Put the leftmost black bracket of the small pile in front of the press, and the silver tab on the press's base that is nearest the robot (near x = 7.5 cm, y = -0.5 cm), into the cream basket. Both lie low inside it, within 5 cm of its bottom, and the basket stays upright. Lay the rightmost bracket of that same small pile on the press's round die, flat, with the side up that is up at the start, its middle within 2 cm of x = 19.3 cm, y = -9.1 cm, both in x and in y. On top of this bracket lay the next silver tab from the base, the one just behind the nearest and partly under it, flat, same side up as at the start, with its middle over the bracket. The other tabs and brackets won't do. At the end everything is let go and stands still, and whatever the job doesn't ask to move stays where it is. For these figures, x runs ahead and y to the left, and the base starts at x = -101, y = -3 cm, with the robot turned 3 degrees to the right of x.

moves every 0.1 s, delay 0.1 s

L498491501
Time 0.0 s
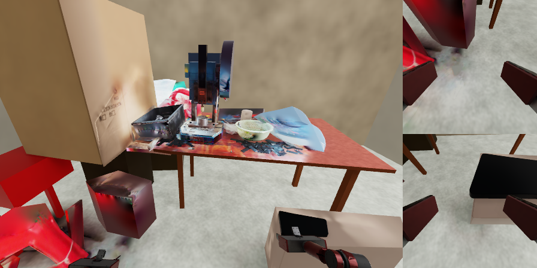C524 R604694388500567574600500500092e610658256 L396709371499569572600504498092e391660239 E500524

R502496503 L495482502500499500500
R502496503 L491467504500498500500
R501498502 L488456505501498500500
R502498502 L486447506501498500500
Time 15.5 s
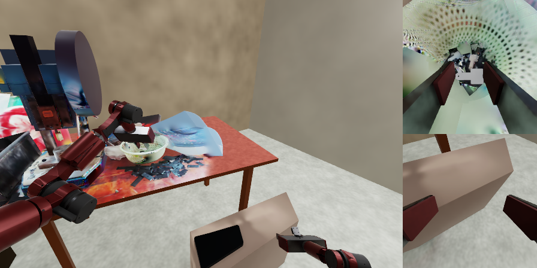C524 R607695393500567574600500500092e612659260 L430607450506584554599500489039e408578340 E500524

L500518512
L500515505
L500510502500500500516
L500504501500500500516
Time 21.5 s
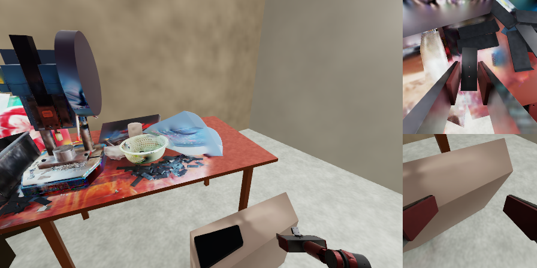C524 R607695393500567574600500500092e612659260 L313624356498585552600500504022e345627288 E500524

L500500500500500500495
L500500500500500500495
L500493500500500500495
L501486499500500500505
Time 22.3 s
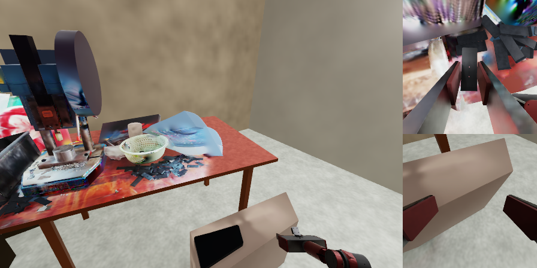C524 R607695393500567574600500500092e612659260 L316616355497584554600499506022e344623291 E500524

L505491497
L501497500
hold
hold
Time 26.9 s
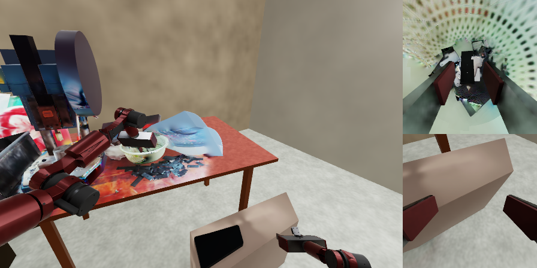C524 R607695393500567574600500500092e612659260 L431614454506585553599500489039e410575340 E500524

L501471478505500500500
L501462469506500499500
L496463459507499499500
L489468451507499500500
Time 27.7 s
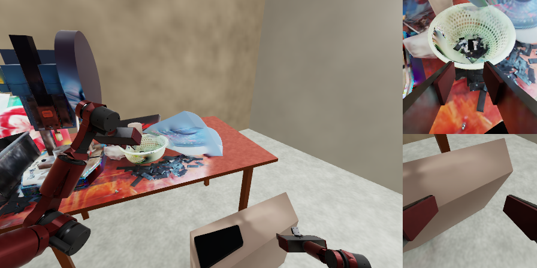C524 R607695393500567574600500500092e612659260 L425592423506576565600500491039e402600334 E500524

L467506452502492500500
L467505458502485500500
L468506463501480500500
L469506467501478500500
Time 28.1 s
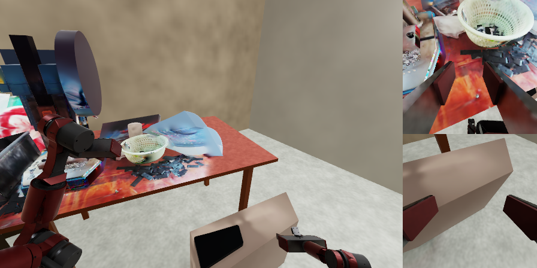C524 R607695393500567574600500500092e612659260 L409594401495574568600500508039e396612328 E500524

L467506469501477501500
L466506470501477501500
L466507472501477500500
L466508475501477500500
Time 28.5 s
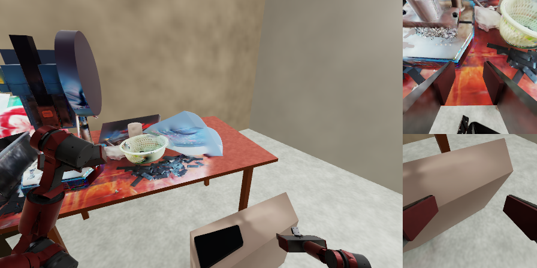C524 R607695393500567574600500500092e612659260 L395596388472573563591500541039e395617325 E500524

L466509478501477501500
L466510481501477502500e498509493
L466512485501477502500e499510492
L467514488501477502500
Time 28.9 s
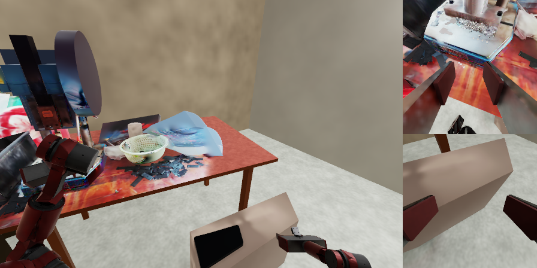C524 R607695393500567574600500500092e612659260 L380600380451571551572500569039e393620323 E500524

L468515492501477502500
L469515494501477503500
L470516496501479503495
L470518497501480502495
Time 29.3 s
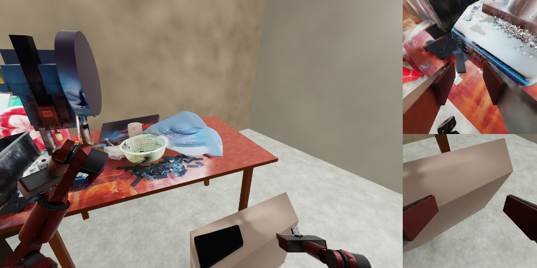C524 R607695393500567574600500500092e612659260 L367607376435569532545501589038e391623320 E500524

L476520498501488501500
L482520499500497501500e497515486
L490512499
L497504499
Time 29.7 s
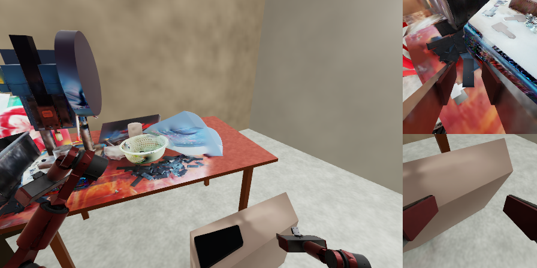C524 R607695393500567574600500500092e612659260 L357615375430567523531501595035e389627317 E500524

hold
hold
L500508501
L501517501501501499500
L500516501
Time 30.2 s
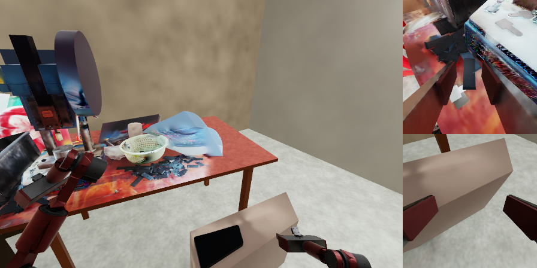C524 R607695393500567574600500500092e612659260 L357617375430567523532500595035e389629315 E500524

L500512500
L500510500
L500509500
L500505500500500500495
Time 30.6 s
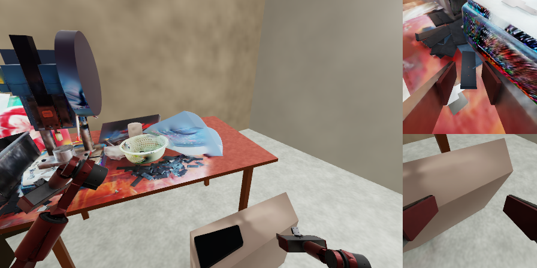C524 R607695393500567574600500500092e612659260 L357621376430567524532500595035e390632312 E500524

L500502500500501500495
L500500500500500500490
L500500500500500500490
L500500500500500500490
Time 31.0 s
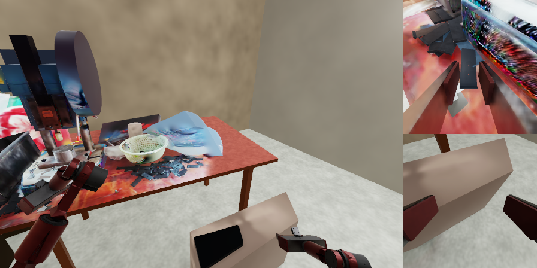C524 R607695393500567574600500500092e612659260 L357623376430567524533500594026e390633311 E500524

L500500500500500500490
L500500500500500500491
L500500500500500500495
L500500500500500500495
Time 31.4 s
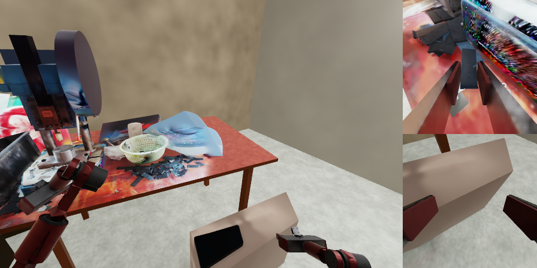C524 R607695393500567574600500500092e612659260 L357623376430567524533500594022e390633311 E500524

L500492500500500500495
L500485500500500500505
L502478498
L503474496
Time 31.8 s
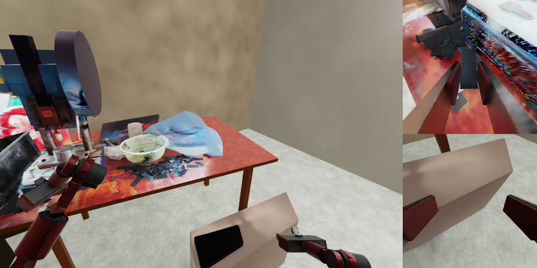C524 R607695393500567574600500500092e612659260 L357619376430568524533500594022e390631313 E500524

L503475497
L503477497
L502487498
L500496500
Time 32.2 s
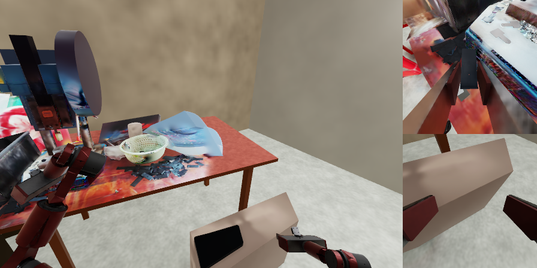C524 R607695393500567574600500500092e612659260 L359610374431568525533499594022e390626318 E500524

hold
hold
L501490501500507501500
L501480503501514502500
L501476507501519502500
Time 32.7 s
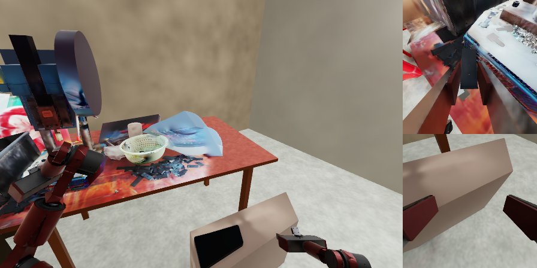C524 R607695393500567574600500500092e612659260 L359607375432567530540500592022e388624319 E500524

L501475511501521502500
L500477514502522502500
L499480515503522502500
L499482517503522502500
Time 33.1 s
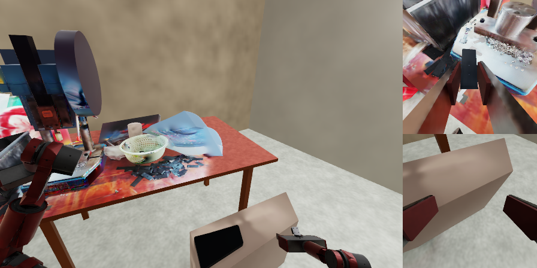C524 R607695393500567574600500500092e612659260 L360597380443564551566500575022e381622319 E500524

L499484519502522502500
L497487522502521502500
L496489524503521501500
L494491532502518501500
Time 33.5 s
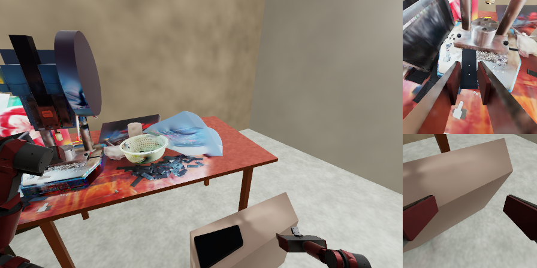C524 R607695393500567574600500500092e612659260 L359591389461561569587500549022e374620317 E500524

L491493538501515501500
L492496533500510500500
L493498526500506499500e497493503
L496499513
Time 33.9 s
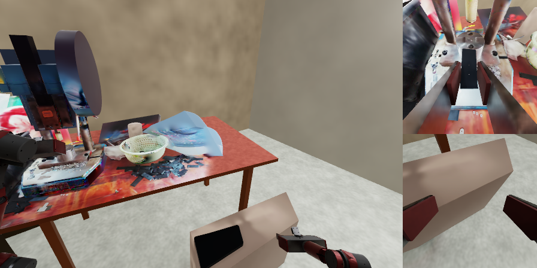C524 R607695393500567574600500500092e612659260 L356589402474560576595500532022e368618317 E500524

L499499503
hold
hold
L497501508
L495502516
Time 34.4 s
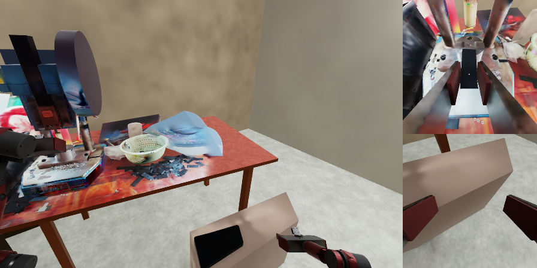C524 R607695393500567574600500500092e612659260 L355589405476559577595500530022e368617317 E500524

L493503523
L491503528
L492503526501500501500
L493503523
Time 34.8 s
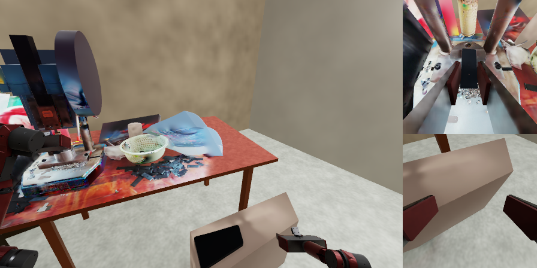C524 R607695393500567574600500500092e612659260 L353590415476559577595500530022e368615319 E500524

L495504515
L497504508
L498504505
L499505504
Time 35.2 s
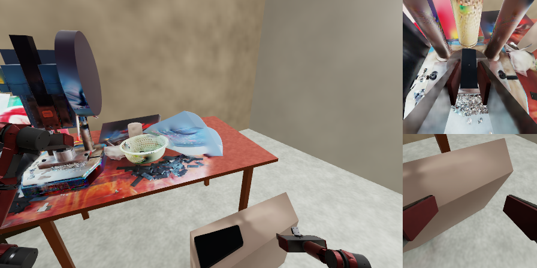C524 R607695393500567574600500500092e612659260 L351592421476559577595500530022e367614319 E500524

L499503502500500500514
L500501501500500500512
hold
hold
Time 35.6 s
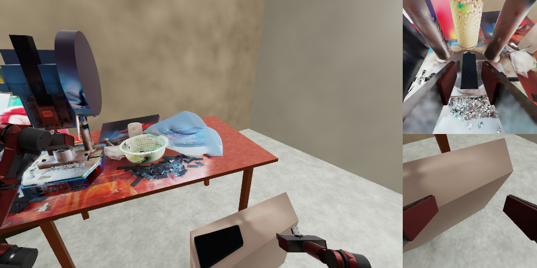C524 R607695393500567574600500500092e612659260 L351592422476558578595500530034e367614319 E500524

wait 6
L502493492
L504487484
L505493466
L505501451500501500500
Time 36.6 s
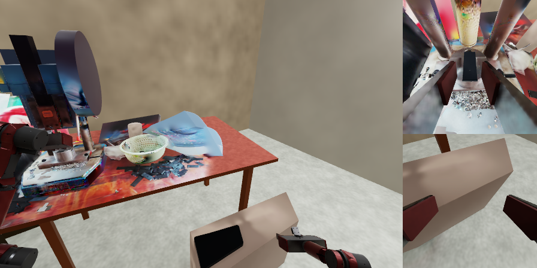C524 R607695393500567574600500500092e612659260 L351590419476558577595500530034e367614319 E500524

L496517448499506500520
L488527451499509500520
L488530470499505500505
L492528488
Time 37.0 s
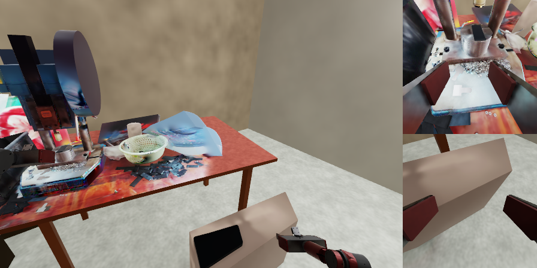C524 R606695393500567574600500500092e612659260 L349596397482559579597500523054e362625308 E500524

L496516497
L499505499
hold
hold
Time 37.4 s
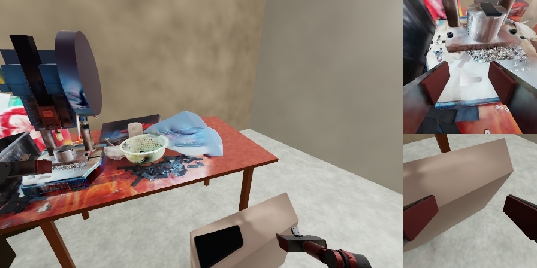C524 R607695393500567574600500500092e612659260 L347602395482560578598501522054e362630302 E500524

L501508501500501500500
L502514502
L502514501
L501511500
L500509500
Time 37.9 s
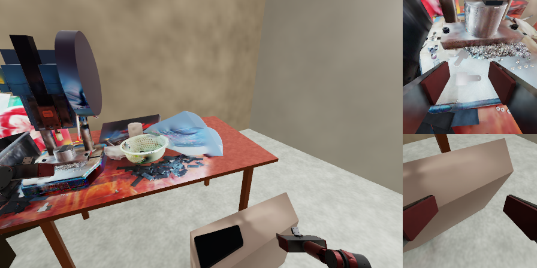C524 R607695393500567574600500500092e612659260 L348606395483559579598501521054e363632300 E500524

L500508500
L500504500500501500495
L500501500500501500495
L500500500500500500495
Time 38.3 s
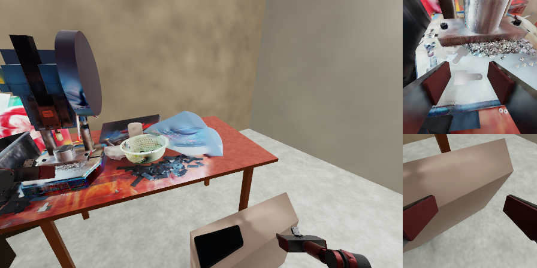C524 R607695393500567574600500500092e612659260 L348608396483558579598501520052e363634298 E500524

L501500500500500500495
L500500500500500500495
L500500500500500500495
L500500500500500500495
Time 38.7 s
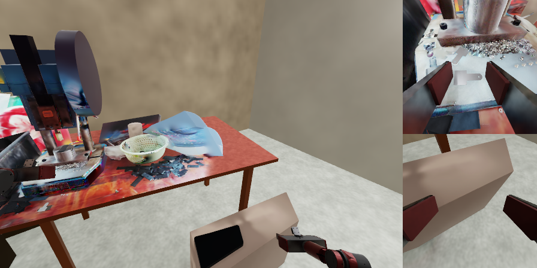C524 R607695393500567574600500500092e612659260 L348608396483558580598501520045e363634298 E500524

L500500500500500500495
L500500500500500500495
L500500500500500500495
L500500500500500500495
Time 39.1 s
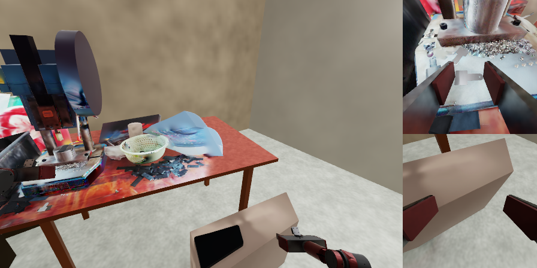C524 R607695393500567574600500500092e612659260 L348608396483558580598501520040e363634298 E500524

L500500500500500500495
L500500500500500500495
L500492500500500500509
L501483500
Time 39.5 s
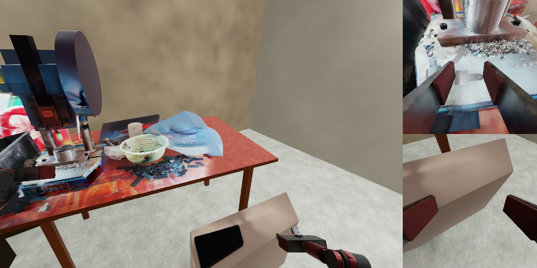C524 R607695393500567574600500500092e612659260 L348608396483558579598501520039e363633299 E500524

L504472503501498500500
L507463506502497500500
L510460518504495501500
L512461528505494501500
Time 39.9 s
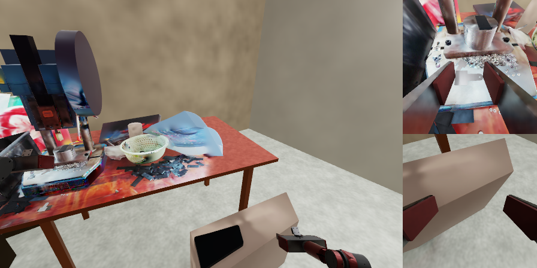C524 R607695393500567574600500500092e612659260 L350597398480557580597500524039e363626306 E500524

L510475528504496501500
L506487524503497501500
L503496513
L502498504
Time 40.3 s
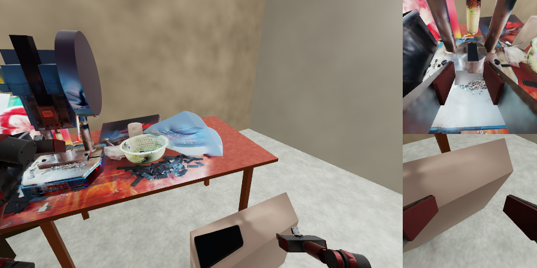C524 R607695393500567574600500500092e612659260 L353588407475554581596500529039e367620314 E500524

hold
hold
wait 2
L498501508
L496502516
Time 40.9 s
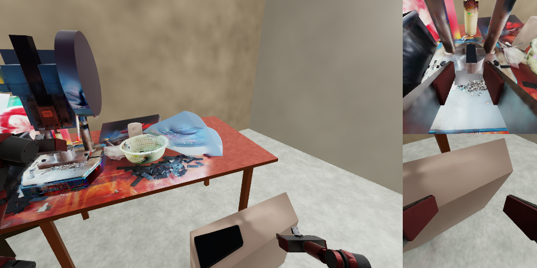C524 R607695393500567574600500500092e612659260 L353588409475554581595500530039e367619315 E500524

L494503523
L493503528
L494503525
L496502520
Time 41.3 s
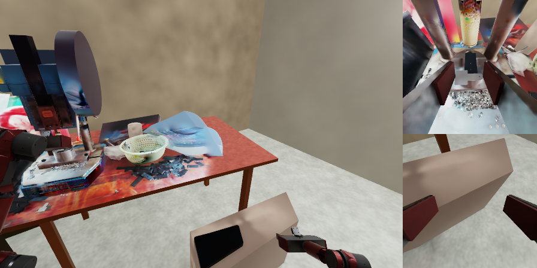C524 R607695393500567574600500500092e612659260 L351589418474553581595500530039e367617317 E500524

L497502512
L498502506
L499504504
L499504504
